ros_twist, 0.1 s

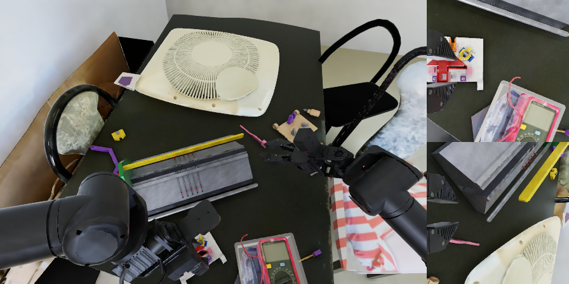R 550 -154 84, 59 53 -61, 77 -59 23, 29. L 262 101 107, 12 -24 -96, -91 -42 -1, 33. Camera 142 78 750, 57 -8 -82, -13 -99 0

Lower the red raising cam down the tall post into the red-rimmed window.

right_twist: {linear: {x: 0.067, y: -0.060, z: -0.043}, angular: {x: 0.46, y: 0.09, z: -0.52}}
right_gripper: {position: 0.030}
left_twist: {linear: {x: -0.007, y: 0.003, z: -0.004}, angular: {x: 0.00, y: 0.00, z: 0.00}}
left_gripper: {position: 0.000}
